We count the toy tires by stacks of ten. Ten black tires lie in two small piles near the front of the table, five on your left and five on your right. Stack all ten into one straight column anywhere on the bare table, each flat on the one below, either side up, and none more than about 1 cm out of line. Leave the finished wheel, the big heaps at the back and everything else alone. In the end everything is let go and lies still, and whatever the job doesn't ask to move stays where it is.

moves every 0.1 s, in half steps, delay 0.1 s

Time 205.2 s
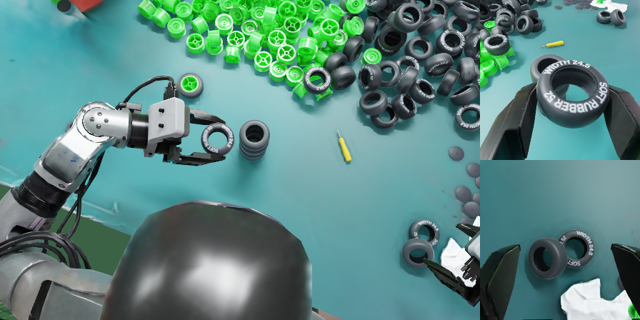C577 R581657256457578547575501566071e570611200 L496644293593538498498498400049e429626255

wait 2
R500504498503486493500 L507500503
R498508498503470487500 L511502506
R500514492502460481500 L518504506
R500516490502458479500 L518508508497498503490
R499516488502458479500e514486517 L519512510497498505490
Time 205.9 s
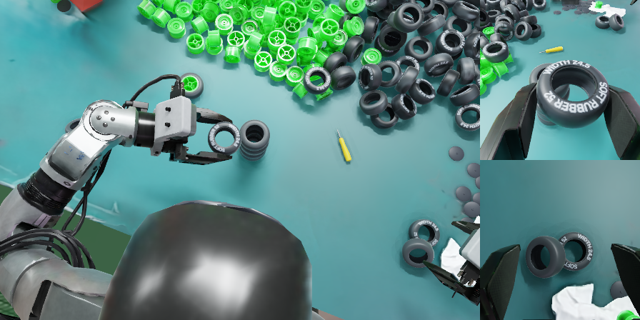C577 R580658256455579543565496576071e571611201 L499643293593536497497498400049e430627257

R498516490502458481500e516482519 L519512512497498505490
R498516490502458481500 L517512513
R496516493504458483500 L515512511497498505490
R498516490502458481500 L514512509
R500516490502458481500 L514510509
